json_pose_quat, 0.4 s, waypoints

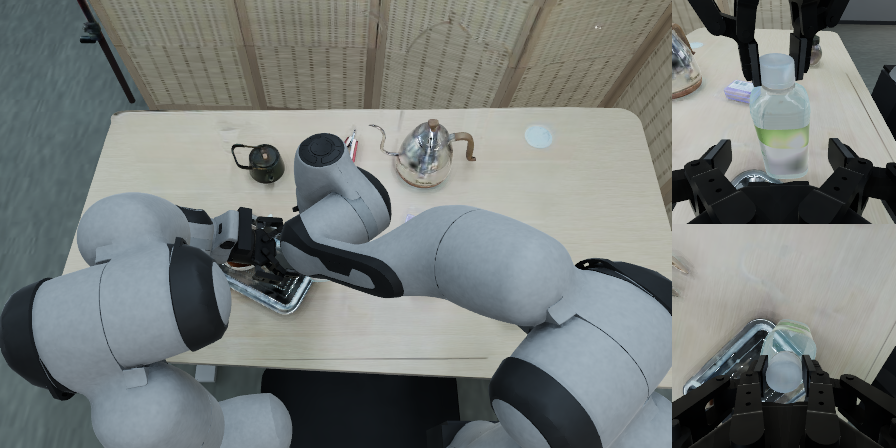R 399 92 200, 0 2 -100, -93 -36 -1, 30. L 392 147 143, 5 -89 -46, -100 -7 1, 85. Camera -32 53 1140, 45 1 -89, 2 -100 0
{"right": {"position": [0.399, 0.092, 0.200], "rotation": [0.011, -0.824, 0.566, 0.006], "gripper": 0.030}, "left": {"position": [0.392, 0.147, 0.143], "rotation": [0.357, 0.625, -0.583, 0.377], "gripper": 0.085}}

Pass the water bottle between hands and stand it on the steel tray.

{"right": {"position": [0.401, 0.091, 0.203], "rotation": [0.000, -0.826, 0.563, -0.001], "gripper": 0.000}, "left": {"position": [0.398, 0.092, 0.137], "rotation": [0.358, 0.637, -0.573, 0.370]}}
